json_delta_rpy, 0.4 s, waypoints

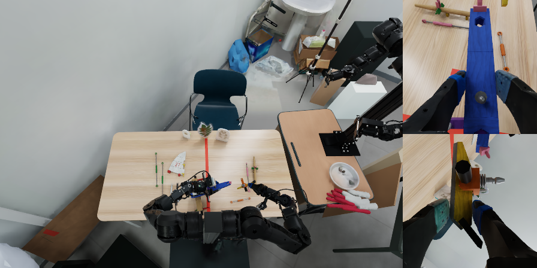R 219 -241 194, 55 72 -42, -8 55 83, 23. L 235 -73 134, 14 -88 -45, -99 -15 0, 30. Camera -97 46 1329, 49 -3 -87, -4 -100 1

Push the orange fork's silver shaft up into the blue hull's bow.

{"right": {"position": {"x": 15.8, "y": 15.8, "z": -30.6}, "rotation": {"roll": 0.0, "pitch": -0.1, "yaw": -0.6}, "grip": 0.00}, "left": {"position": {"x": 2.8, "y": 4.3, "z": 18.5}, "rotation": {"roll": -5.9, "pitch": -1.2, "yaw": 1.0}, "grip": 0.00}}
